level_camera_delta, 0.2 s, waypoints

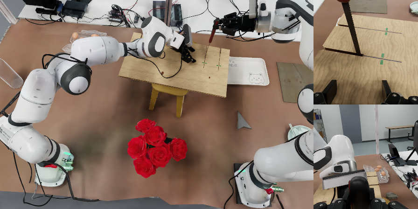R 295 735 787, -94 26 21, 23 5 97, 31. L 221 939 765, 74 68 0, 0 0 -100, 71. Camera 1196, 2 90 44, 100 -2 0

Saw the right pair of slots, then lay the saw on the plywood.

R500498489505498498469 L502514501499501500499
